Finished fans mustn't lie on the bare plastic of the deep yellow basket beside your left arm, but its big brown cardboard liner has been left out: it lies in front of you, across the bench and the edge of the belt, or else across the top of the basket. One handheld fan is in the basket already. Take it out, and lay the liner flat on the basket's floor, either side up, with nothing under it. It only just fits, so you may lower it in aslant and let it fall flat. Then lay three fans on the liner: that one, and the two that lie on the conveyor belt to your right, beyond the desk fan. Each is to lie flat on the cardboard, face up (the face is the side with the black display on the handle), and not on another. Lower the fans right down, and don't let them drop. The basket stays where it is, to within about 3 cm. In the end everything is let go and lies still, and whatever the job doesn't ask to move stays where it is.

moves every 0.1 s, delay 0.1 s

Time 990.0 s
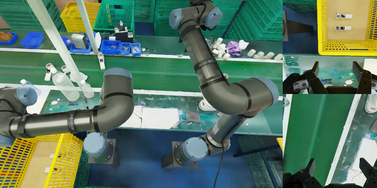C560 R573657429500600500526499403088 L357693314500600500400500501070

R503502501
R502501500
hold
hold
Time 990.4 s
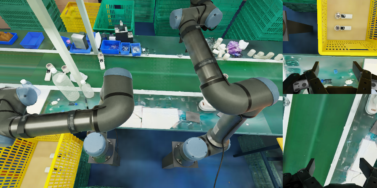C560 R573658429500600499527499404088 L357693314500600500400500501070

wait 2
R502501502500499500500
R507505506500497500500
R514510512500495500500
R521516519500493500500
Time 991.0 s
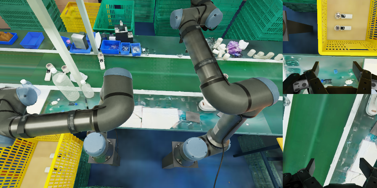C560 R575659430500600500529500404088 L357693314500600500400500501070

R529522525500492500500
R537527529500489500500
R545532532500488500500
R552536533500486500500
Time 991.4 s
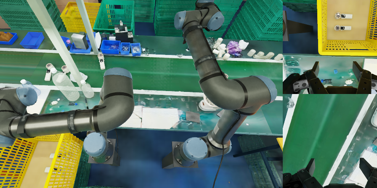C560 R586667438500600500540500408088 L357693314500600500400500501070

R560540534500485500500
R567544532500483500500
R573548530500483500500
R577551526500483500500
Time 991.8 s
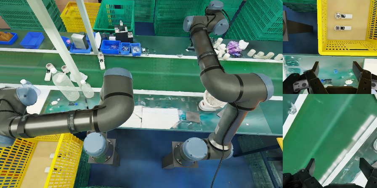C560 R609681449500600500557500418088 L357693314500600500400500501070

R582553521499482500500
R584554516499482500500
R586555510499482501500
R585556505500483501500
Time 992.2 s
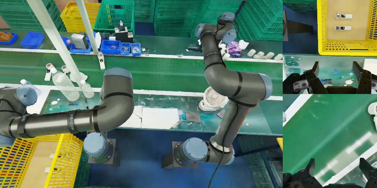C560 R639700455500600500574499433088 L357693314500600500400500501070

R584555500500483501500
R580554495500484500500
R575551491500485500500
R568547488500486500500
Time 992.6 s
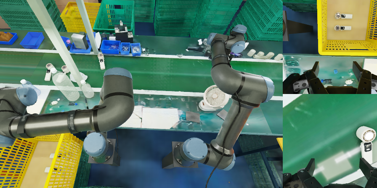C560 R669719453500600500586500449088 L357693314500600500400500501070

R561542486500487500500
R552537486500489500500
R542531487500492500500
R531524490500494500500
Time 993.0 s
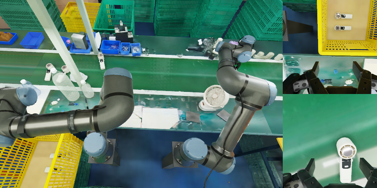C560 R690734447500600500593500463088 L357693314500600500400500501070

R519514494500496500500
R508507498
R502503500
hold
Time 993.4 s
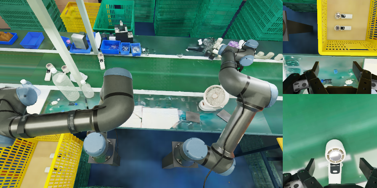C560 R696738445500600500595500468088 L357693314500600500400500501070

hold
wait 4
R500505500
R500510500
R500514500
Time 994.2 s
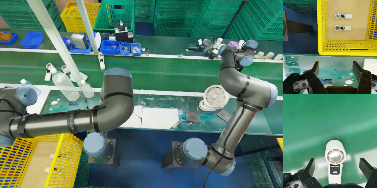C560 R696739445500600500595500468088 L357693314500600500400500501070

R499515499
R499515499500500500495
R499516499500500500495
R500516499499500500494
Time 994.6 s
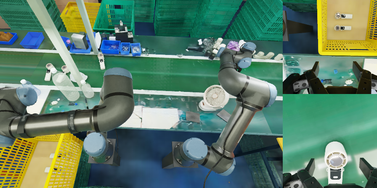C560 R696744445500600500595500468086 L357693314500600500400500501070

R500515499
R499515499
R499514500
R499516499
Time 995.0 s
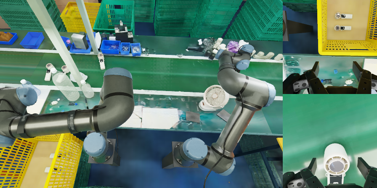C560 R697749445500600500595500468082 L357693314500600500400500501070

R499515499
R499510499500500500460
R499505499500500500460
R499501499500500500460
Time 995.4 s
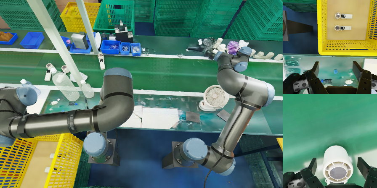C560 R696754445500600500595500468074 L357693314500600500400500501070

R499501499500500500460
R499501499500500500460
R499501499500500501460
R499500499500500501460
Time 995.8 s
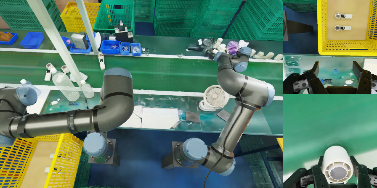C560 R696754445500600500595500468055 L357693314500600500400500501070

hold
hold
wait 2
R500488500
R500475500
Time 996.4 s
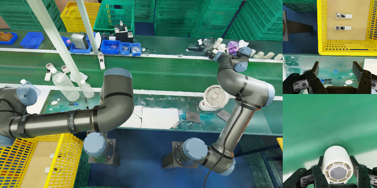C560 R696754445500600500595500468055 L357693314500600500400500501070

R495454500500501500490
R490442499500503499490
R477440497500506499490
R468444496501508499490
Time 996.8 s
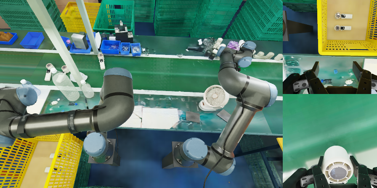C560 R694739444499600499594500466055 L357693314500600500400500501070

R457451494501510500490
R452457492501512500490
R448461491500513500490
R447462491500513500490
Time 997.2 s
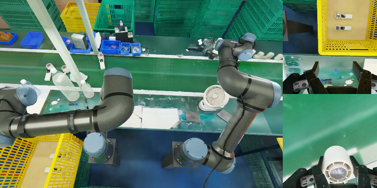C560 R678723443500600500589500454055 L357693314500600500400500501070

R447462491500513500490
R448463491501513500490
R447462491501513499490
R447463491500513500490
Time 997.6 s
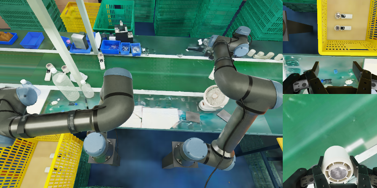C560 R659710440500600500580500440055 L357693314500600500400500501070

R447462490500513500490
R448463490500513500490
R450464491501512500490
R452466492500512500490
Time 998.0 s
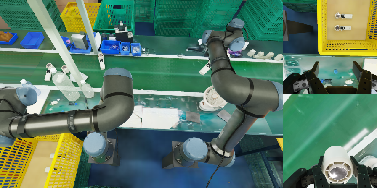C560 R640697438500600499569500427055 L357693314500600500400500501070

R462473493500509500490
R470478495500507500490
R486487498501503499490
R494492499
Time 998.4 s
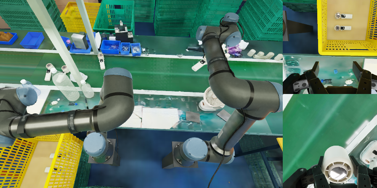C560 R627688436500600499560500420055 L357693314500600500400500501070

R500497500
hold
hold
R496499500
R487501500501501500490
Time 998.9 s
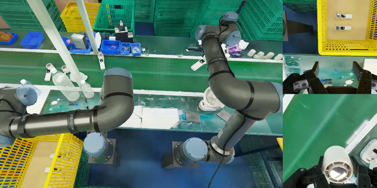C560 R626687436500600500560500420055 L357693314500600500400500501070

R473503499501503501490
R458506498501505501490
R444508496501506502490
R433510493501506501490
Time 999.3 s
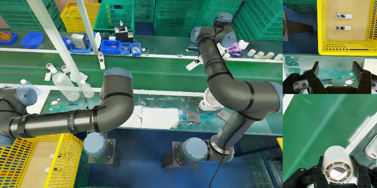C560 R616689436499600501557501418055 L357693314500600500400500501070

R425511488501507502490
R418513482500509502490
R413515475500510503490
R410516469500510503490
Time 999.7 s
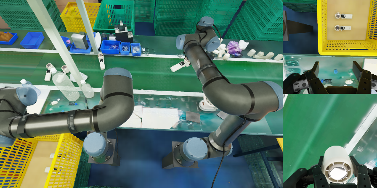C560 R588693432497600502548503412055 L357693314500600500400500501070

R411517462500510503490
R413518455500510503490
R417520449499511503490
R423521444499511503490
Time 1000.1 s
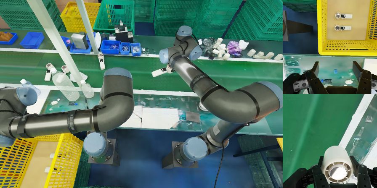C560 R556700419494600502536504407055 L357693314500600500400500501070

R430521441498511503490
R438521439498510503490
R446520439498509503490
R454520441498509503490
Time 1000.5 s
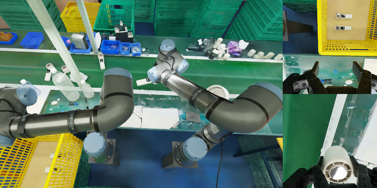C560 R530707399491600501524503403055 L357693314500600500400500501070

R462518444498508502490
R469517450498507502490
R476514456498506501490
R482512464498505501490
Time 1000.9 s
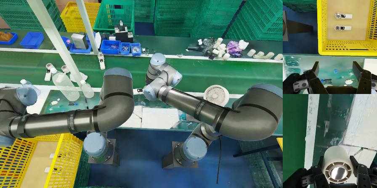C560 R516714380488599500514502401055 L357693314500600500400500501070

R488509473498504501490
R493506484
R497502493
R499500498
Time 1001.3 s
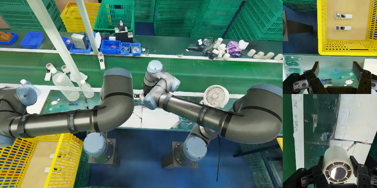C560 R511717371487599499509500400055 L357693314500600500400500501070

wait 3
L500500502
L502501509501503500500
L505502520501506500500
L509503533501509501500
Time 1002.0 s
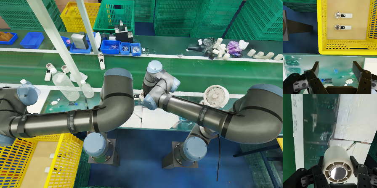C560 R511717371487599499509500400055 L358693316500600500400500503070

L513504543501512501500
L519505552502514500500
L526505558502517500500
L534506564502518500500
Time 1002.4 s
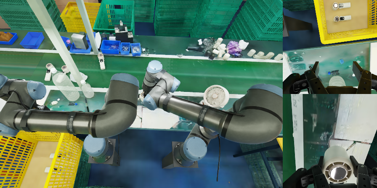C560 R511717371487599499509500400055 L364694332500600502402500518070

L543507567503521500500
L552507568503522499500
L561508567503524499500
L570508563503524499500
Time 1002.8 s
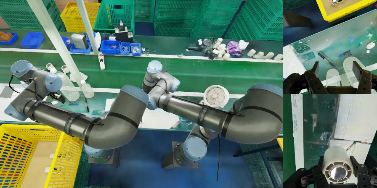C560 R511717371487599499509500400055 L381697355502600505410499543070

L578508558503525499500
L586508550503525498500
L591507542502526498500
L595508532502525498500
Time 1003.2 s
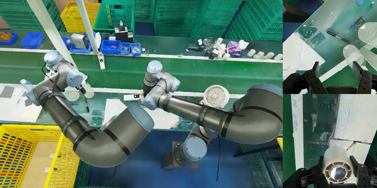C560 R511717371487599499509500400055 L410699374505600507428499569070

L596507523502525498500
L595507513502524497500
L593506504501523497500
L587507496501522497500
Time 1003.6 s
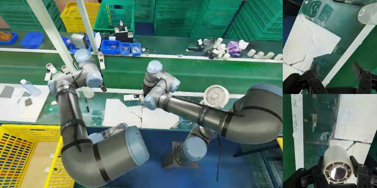C560 R511717371487599499509500400055 L445702381511599507453499588070

L581506489501520498500
L573506485500519498500
L564504482500516498500
L554504482500514498500
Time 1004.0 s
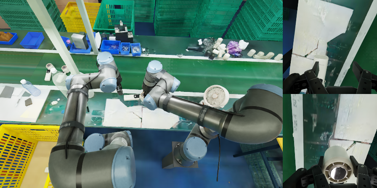C560 R511717371487599499509500400055 L474704376515599504476500597070

L542503483500511498500
L531503486500508499500
L518502491500505499500
L508501496
